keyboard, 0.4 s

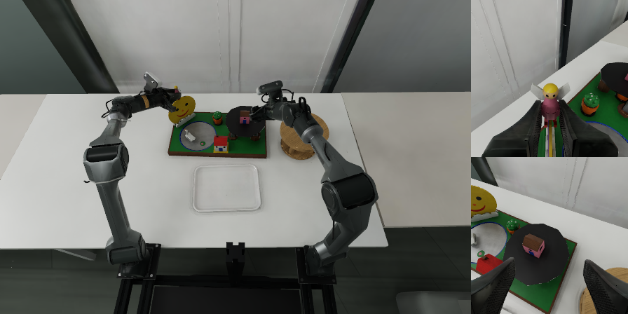R 105 660 603, -29 66 69, 92 0 39, 79. L -235 708 723, 68 34 64, 68 1 -73, 20. Camera 907, 0 86 52, 100 0 0

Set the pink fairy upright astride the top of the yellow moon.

R> d1 L> f10 x12
